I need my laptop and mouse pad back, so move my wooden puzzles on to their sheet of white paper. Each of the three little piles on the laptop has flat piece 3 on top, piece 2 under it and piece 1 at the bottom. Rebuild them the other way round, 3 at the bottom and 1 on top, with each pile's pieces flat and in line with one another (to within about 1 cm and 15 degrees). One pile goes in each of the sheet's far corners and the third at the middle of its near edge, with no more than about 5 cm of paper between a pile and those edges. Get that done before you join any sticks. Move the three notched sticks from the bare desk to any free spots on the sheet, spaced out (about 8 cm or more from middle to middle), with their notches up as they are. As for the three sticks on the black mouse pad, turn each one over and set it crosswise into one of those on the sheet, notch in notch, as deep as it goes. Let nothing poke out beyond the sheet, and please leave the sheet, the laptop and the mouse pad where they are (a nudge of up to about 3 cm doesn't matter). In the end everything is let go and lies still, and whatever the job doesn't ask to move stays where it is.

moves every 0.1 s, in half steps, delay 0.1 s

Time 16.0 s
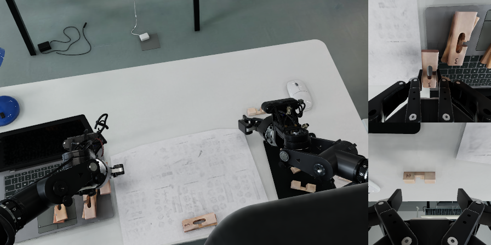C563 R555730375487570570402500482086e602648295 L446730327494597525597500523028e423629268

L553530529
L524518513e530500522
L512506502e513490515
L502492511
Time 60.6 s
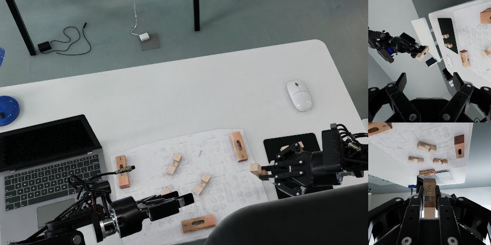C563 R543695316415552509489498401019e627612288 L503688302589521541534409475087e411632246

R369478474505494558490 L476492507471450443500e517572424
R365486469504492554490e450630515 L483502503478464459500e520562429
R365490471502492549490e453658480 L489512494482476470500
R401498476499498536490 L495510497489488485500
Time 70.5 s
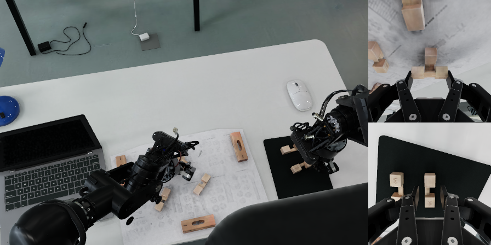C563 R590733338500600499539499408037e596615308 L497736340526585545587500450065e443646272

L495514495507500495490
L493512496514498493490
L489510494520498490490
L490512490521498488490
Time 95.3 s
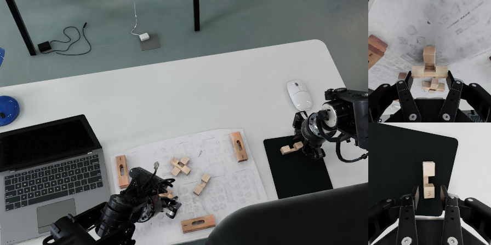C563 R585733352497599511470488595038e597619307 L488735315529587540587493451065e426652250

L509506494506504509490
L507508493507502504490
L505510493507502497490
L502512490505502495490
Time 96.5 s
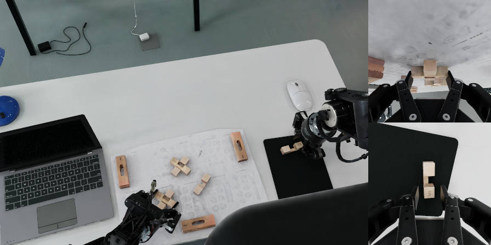C563 R585733352497599511470488595038e597619307 L489739313536570561586500449065e426656241

L498502498
L498502498
L498502498
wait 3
R500520502 L498502498500500502517
R502538502 L498502498500500502517
R497540495 L500500500500500500514
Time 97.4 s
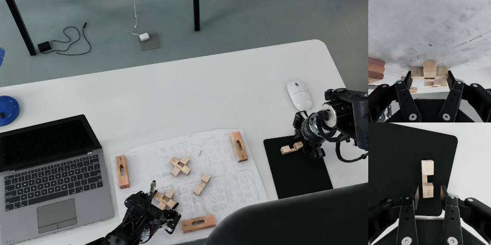C563 R585735353497599512470488595038e597621307 L488739312536571561586500449073e426656240

R495532495 L504498503
R494518499500498500470 L502476502
R494508499500498500470 L502456502
R496502499500500500481 L501416504496496481500
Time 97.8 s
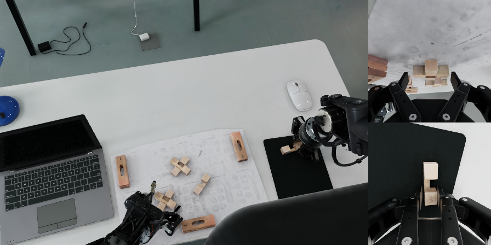C563 R585740352497599511469488595023e595626307 L489737312536571560586500449081e424655240

R496502499500500500489 L504388501491492464500e445444487
R496502499500500500489 L500370498485486444507e442436474
R496502499500500502489e487496504 L503364495481482431507
R496482499e493476505 L502382490478478424505
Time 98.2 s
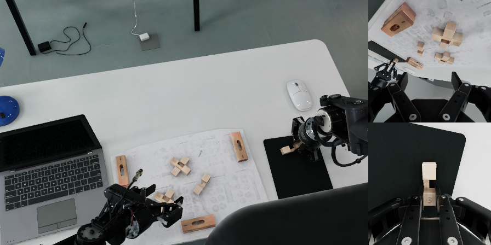C563 R585740352497599511470488595019e595625307 L492713311554562557584466458085e415646236

R494462499 L507402483475478420500
R477422493498502520490 L508422481474478417500
R460394486495504538490 L510438482474478417500
R441380478494508552490 L512456480471478419500
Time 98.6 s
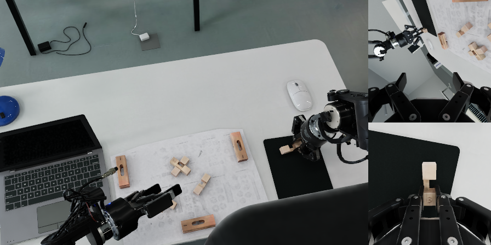C563 R581730349488599508471488595019e598617307 L494692309575531559552417479087e412643227

R425384469492510560490 L520466480472480417500
R411396456489510565490 L520484484480484437500
R405408453489510565490 L517496487486488458500
R399426445487510565490 L510498492492494480500
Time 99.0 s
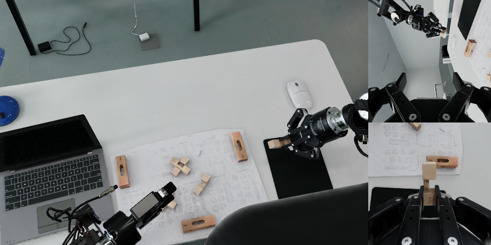C563 R564708342447585504483485597019e611607301 L497686305575503566506400498087e417649221

R394438438485508566490 L505502495497500493500
R389452435485508564490
R387460433486508560490 Le511510484
R382470426486506558490 Le514512480
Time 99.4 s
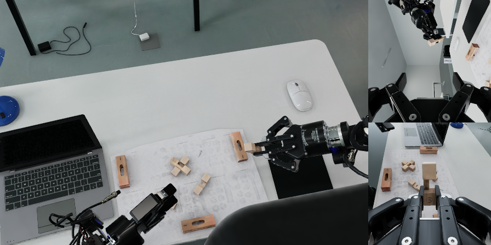C563 R541695331414551502496488599019e616613298 L498686305575500567500400500087e419651220

R378476425486506558490
R377486422486504552490
R375490420486502548490
R402494438489502535490e473602480
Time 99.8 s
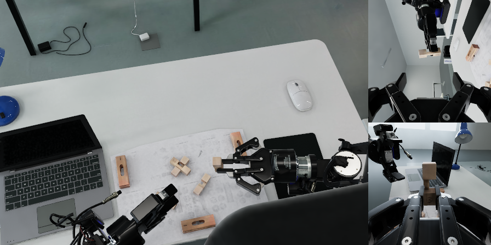C563 R517689318401515505504495600019e612628299 L498686304575500567500400500087e420652218

R432500454491500523490e489584471 Le511510484
R473504482496504511490 Le511508484
R490504490
hold
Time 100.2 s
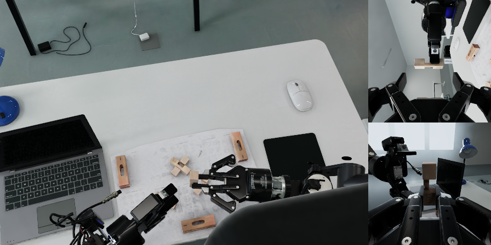C563 R505689310400501505505500600019e608642296 L498686304575500567500400500087e421653217

hold
hold
hold
hold
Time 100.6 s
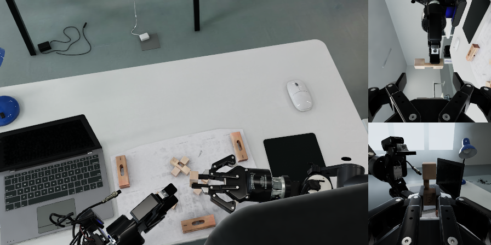C563 R505689310400501505505500600019e608642296 L498686305575500567500400500087e421653216

hold
hold
L512500511
L524500521
L536494532
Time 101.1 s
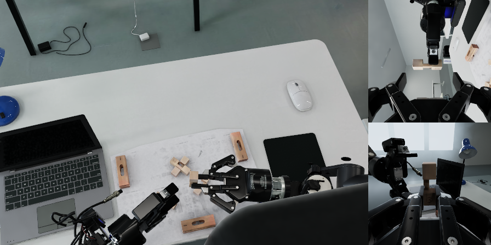C563 R505689310400501505505500600019e608642296 L500687306575501567500400501087e422654217

L540494534
L533494527
L523494519e521518508
L510496510e516512499
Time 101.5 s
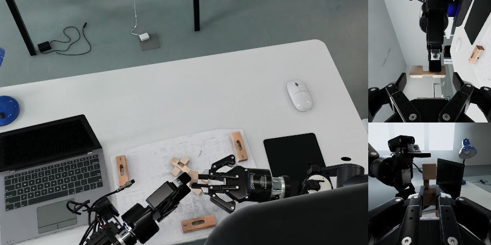C563 R505689310400501505505500600019e608642296 L506686311575500566500400500087e426658221

L504498503
L502502498502500500463
L500500500502500500463
L500500500500500500473
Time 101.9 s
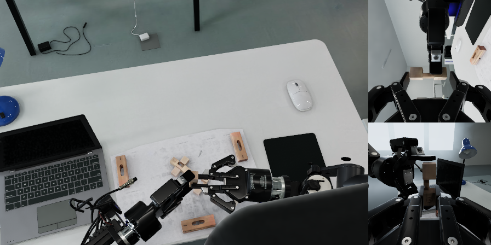C563 R505689310400501506506500600019e608642296 L507686312575500566500400499071e428660221

L500502500500500500485
L500502500500500500485
L500502500500500500485
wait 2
R500498498500498500527
R500498500500498500527
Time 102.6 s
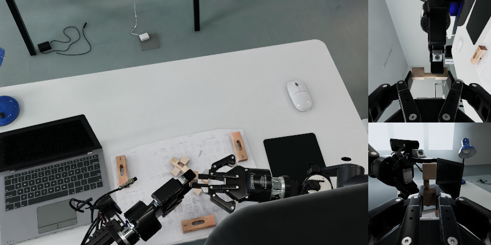C563 R505689310400500505505500600025e608642296 L507686312575499567500400499065e428660221

R500502502500500498520
R501506504 L502496500
R502504502
hold
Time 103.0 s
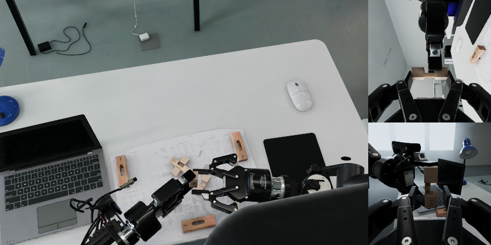C563 R505689310400501505505500600045e608642296 L507686312575500567500400500065e428660221

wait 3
R518500500
R537500499
R562500506500504500500 L484500487
R581502512e559500459 L471500474
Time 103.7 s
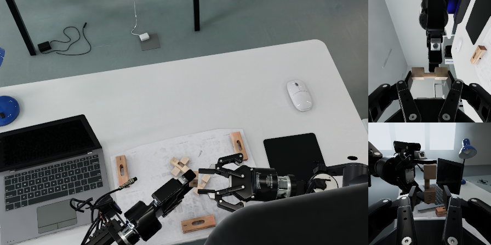C563 R510689310400501505505500600045e611641295 L507686312575499566499400499065e427659221

R599504534498516500500e568500444 L487512495507506528490
R613508559498532500500 L509520524516514554490
R613508559498534498500 L522522543526520573490
R609504558500530498500 L523534547530524584490
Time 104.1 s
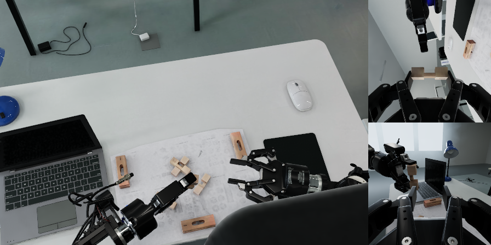C563 R529689318402500518518500598045e622639287 L506690312577515562525404491065e424656224

R581502543500520500500e533500458 L523546547531524588490
R558506528500512500500 L522556545533526588490
R527506509 L524576542532526584490
R509502504 L522592543532526584490
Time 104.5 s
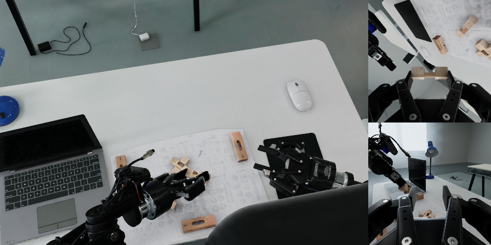C563 R543689326405500530530500595045e627639280 L510703320566550555574442465065e425655240

Re508510481 L522612535526522576490
Re509512477 L522618531524520566490
R502502498 L517594518514512542490
R501502496 L514562511508506522490
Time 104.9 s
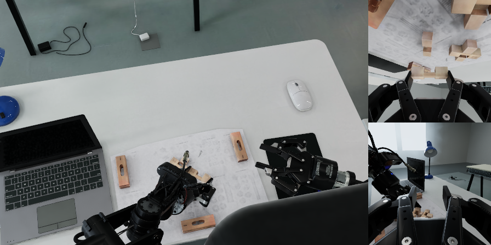C563 R544689326405501531531500595045e628640278 L513728326542570558584495446065e437658254

L505532505504502511490
L502510500
hold
L496502501
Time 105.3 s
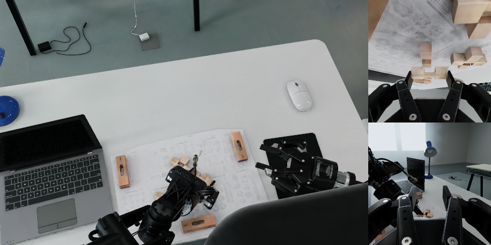C563 R544689326405500531531500595045e628640278 L514732327539571559583500445065e441660256

hold
hold
hold
hold
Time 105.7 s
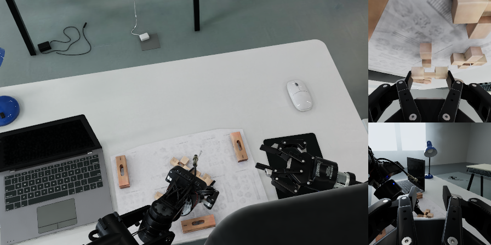C563 R544689326405500531531500595045e629640278 L514732327539571559583500445065e441659256

L498504500488502500490
L498506500474502497490
L498500508472500496490
L501500506472502498490
L503500505472502496490
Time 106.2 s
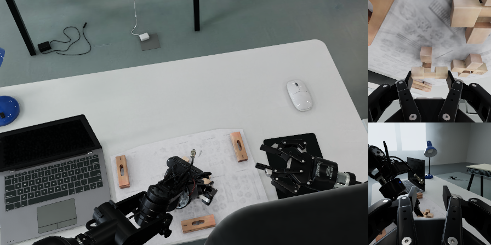C563 R544689326405500531531500595045e629640278 L513734326541580545583489445065e442657260

L503498507472502496490
L505498505483502495490
L509496506493502493490
L507500497495502493490e500488512
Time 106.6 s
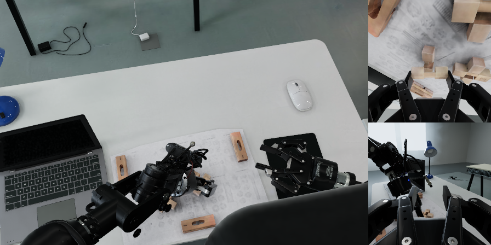C563 R544689326405500531531500595045e629640278 L514734326544584531581478446065e444654266

L507502497495502493490e497486514
L502500500502504500490
L502500500506506509490
L509500496510510512490
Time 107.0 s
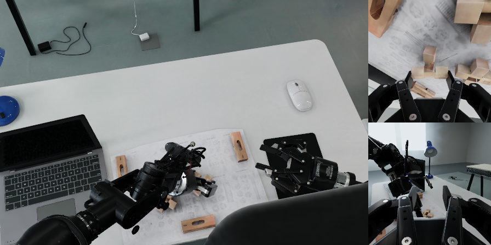C563 R544689326405500531531500595045e629640278 L514735326545584529580476445065e444652267

L513498495510510512490
L514498493510510512490
L514500493510510512490
L512502492508508510490
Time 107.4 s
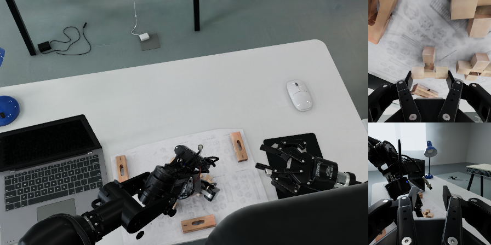C563 R544689326405500531531500595045e629640278 L516735325539586533578488438065e445652268

L507504493508506510490
L505506495508506510490
L504508493508506512490
L500512492507502505490
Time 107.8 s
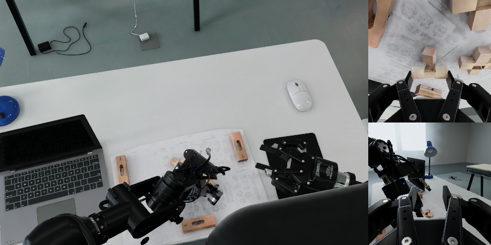C563 R544689326405500531531500595045e629640278 L517735325535586537575498434065e447652268

L500500500500500500490
L500500500500500500490
hold
hold
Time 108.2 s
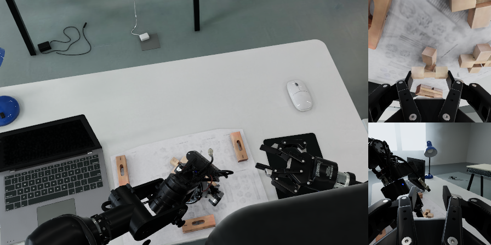C563 R544689326405500531531500595045e629640278 L518735325534586539575500433065e447653268

L501502496
L501502496
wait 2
L500500498498500498490
L500500500497498495490
L498498502495498493490
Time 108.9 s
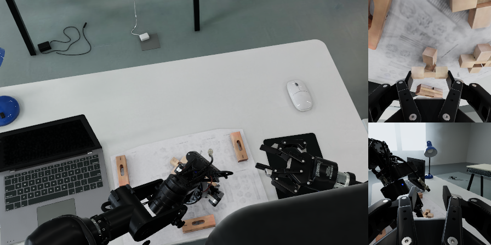C563 R544689326405500531531500595045e629640278 L518735325535585539575500433065e447653268

L495498503494498491490
L493498507494496491490
L492496509495496493490
L492494509498496491490
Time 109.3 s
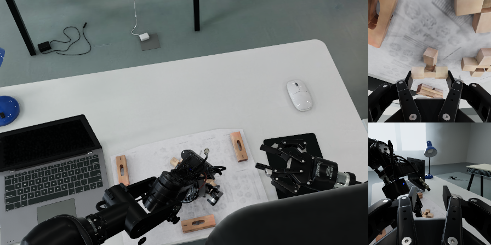C563 R544689326405500531531500595045e629640278 L518735324540585535575492435065e446653268

L492494511500494490490
L490494508504494491490
L491496506506496491490
L495494505513498495490
